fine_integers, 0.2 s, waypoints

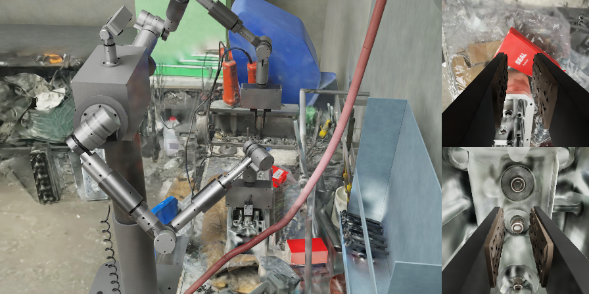R 443 -271 121, -1 0 -100, -100 -4 1, 19. L 459 145 248, 0 0 -100, 100 5 0, 19. Camera 487 -1560 1301, -9 82 -56, 99 10 0
44253,-27134,12112,22582,-21769,-64,1934,45944,14467,24835,-21664,-22741,2,1868

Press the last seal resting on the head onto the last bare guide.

44135,-27132,12393,22649,-21814,-53,1916,45916,14484,24808,-21654,-22736,5,1856
